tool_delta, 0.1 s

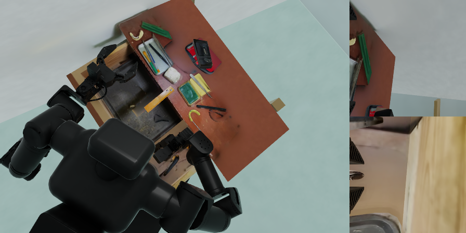R -82 1518 -54, -39 86 -32, -63 0 78, 34. L -192 1242 371, 61 28 74, 77 1 -64, 108. Camera 1539, 0 100 8, 100 0 0

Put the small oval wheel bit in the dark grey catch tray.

R495499506500500500499
